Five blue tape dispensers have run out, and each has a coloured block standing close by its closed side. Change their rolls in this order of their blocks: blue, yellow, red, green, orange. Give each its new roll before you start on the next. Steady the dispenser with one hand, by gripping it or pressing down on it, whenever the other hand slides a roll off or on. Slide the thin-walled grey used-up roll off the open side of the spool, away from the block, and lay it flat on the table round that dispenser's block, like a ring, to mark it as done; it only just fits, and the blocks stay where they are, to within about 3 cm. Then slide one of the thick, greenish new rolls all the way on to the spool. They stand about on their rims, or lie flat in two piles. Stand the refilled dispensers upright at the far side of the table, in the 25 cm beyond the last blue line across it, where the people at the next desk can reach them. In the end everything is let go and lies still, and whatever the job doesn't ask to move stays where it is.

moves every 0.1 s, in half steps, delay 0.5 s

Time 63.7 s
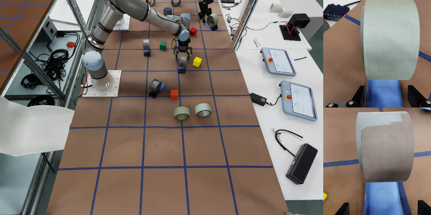C559 R542739502494577436400500510088 L611737627533579448416499446070

R498504498500500500460 L492476514
R498502500500500500460 L492472512
L492474512
R500488500 L490470514
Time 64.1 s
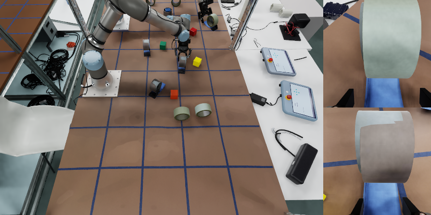C559 R542739501494577436400500510054 L611738627533579448416499446088

R500478500 L488466516
R500468500 L487464520
R500458502 L487462520
R502452502 L487460522
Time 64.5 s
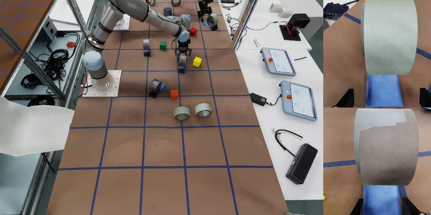C559 R542740501494577437401500510054 L610736629532579448416499446088

R504450502 L487460522
R504460502 L488468516
R504470502 L492476512
R504480502 L494484506
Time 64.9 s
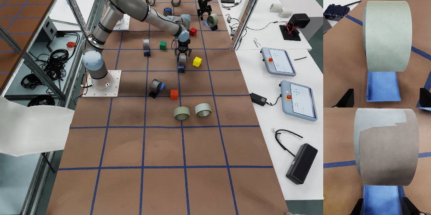C559 R542739501493577436401499510054 L609733631532579448416499446088

R502486502 L498488504
R502490502 L498490502
R502494502 L500492500
L500492500
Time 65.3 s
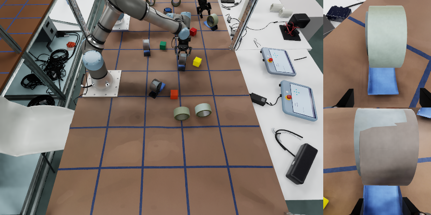C559 R542734501493577436401499510054 L608729633532579448416499446088

L500494500
hold
hold
hold
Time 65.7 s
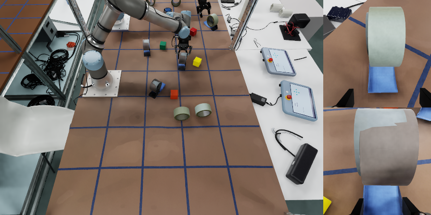C559 R542732501493577436401500510054 L607728634532579448416499446088

hold
hold
R498502500500502500490
R492500502504508498490
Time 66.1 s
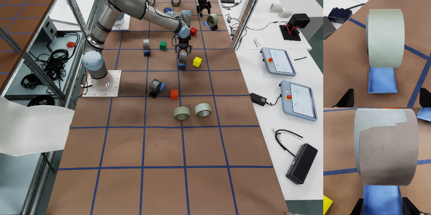C559 R542732501494577437401500510054 L607727634533579448416499446088

R482496506508518496490
R470488513514528494490
R458478519518542490490
R447470525522554487490
R437462534526566485490
R427452542528578485490
R417442550530590485490
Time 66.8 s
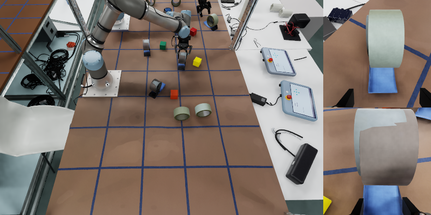C559 R541732502493578438401501513054 L607727634533579448416499446088

R412432560530598487490
R406420569530606491490
R404410577528612495490
R402400583526618501490
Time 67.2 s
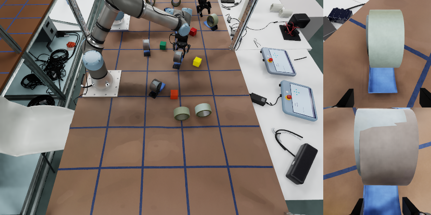C559 R536729505485583447406504533054 L607727634533579448416499446088

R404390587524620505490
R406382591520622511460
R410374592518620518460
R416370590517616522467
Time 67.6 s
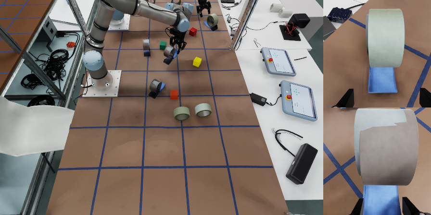C559 R525722511473590466426503567054 L607728634533579448416499446088

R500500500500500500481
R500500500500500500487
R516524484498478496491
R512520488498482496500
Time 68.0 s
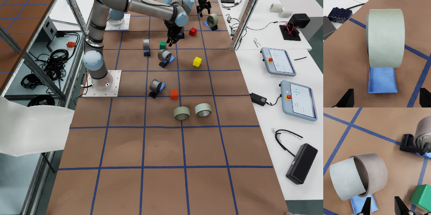C559 R514710521461592492467494594026 L607728634533579448416499446088

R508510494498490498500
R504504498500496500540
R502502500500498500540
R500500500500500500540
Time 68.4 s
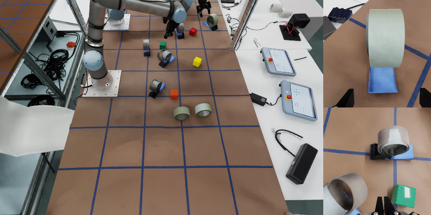C559 R509703527457590506491489599002 L607728634533579448416499446088

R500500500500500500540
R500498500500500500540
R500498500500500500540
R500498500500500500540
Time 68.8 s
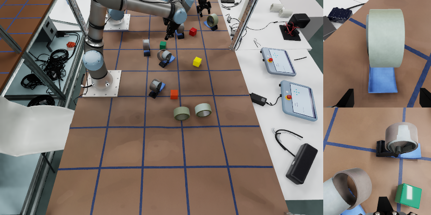C559 R510704526458591502485490598000 L607728634533579448416499446088

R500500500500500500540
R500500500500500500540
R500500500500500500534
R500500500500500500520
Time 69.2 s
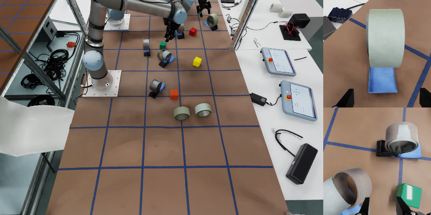C559 R510705526458591502485490598039 L607728634533579448416499446088

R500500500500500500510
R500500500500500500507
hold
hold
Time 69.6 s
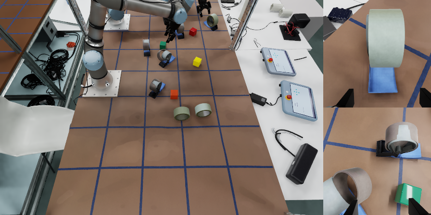C559 R510704526458591502485490598079 L607728634533579448416499446088

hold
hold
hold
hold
